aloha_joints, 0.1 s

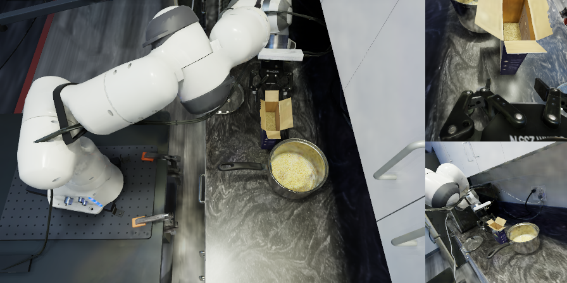R joints 8 64 48 -76 -66 78 -22, 542 273 68, -5 -68 -73, -100 7 0, 79. Camera 334 -343 938, 1 47 -88, 100 -3 0
[0.134, 1.121, 0.840, -1.319, -1.147, 1.360, -0.377, 0.90]

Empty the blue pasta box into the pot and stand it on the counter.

[0.140, 1.127, 0.836, -1.310, -1.144, 1.354, -0.376, 0.91]
